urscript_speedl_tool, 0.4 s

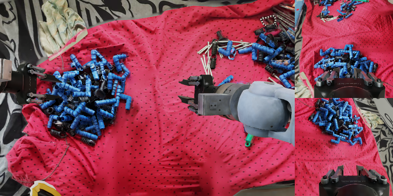R 83 942 368, -44 79 44, 3 -47 88, 32. L -218 935 366, 55 81 19, 2 22 -98, 36. Camera 1107, 0 94 34, 100 0 0

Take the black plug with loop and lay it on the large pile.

halt
